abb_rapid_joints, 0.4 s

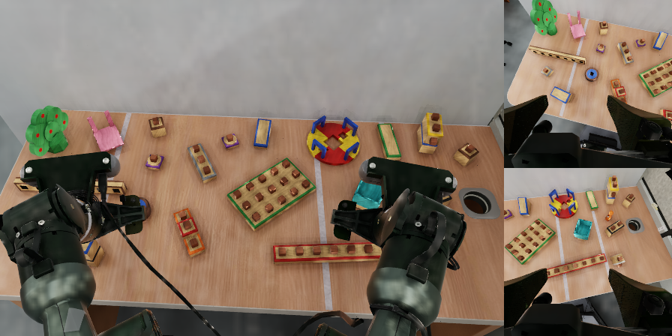R joints -26 49 -37 6 58 -17, 183 -215 154, 45 -9 -89, -18 -98 0, 100. L joints 31 45 -35 -9 56 21, 171 228 158, 48 15 -86, 24 -97 -4, 100. Camera -112 -31 712, 58 3 -81, 6 -100 0
T_ROB_R: MoveAbsJ [-26.1,48.9,-37.4,5.7,57.6,-16.6], vmax, fine, tool0;
T_ROB_R: g_MoveTo 99.8;
T_ROB_L: MoveAbsJ [30.7,45.1,-34.8,-8.6,56.2,21.1], vmax, fine, tool0;
T_ROB_L: g_MoveTo 99.8;

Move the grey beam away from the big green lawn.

T_ROB_R: MoveAbsJ [-27.0,50.1,-38.9,6.3,58.6,-17.8], vmax, fine, tool0;
T_ROB_L: MoveAbsJ [32.8,48.3,-37.3,-10.4,59.1,23.1], vmax, fine, tool0;
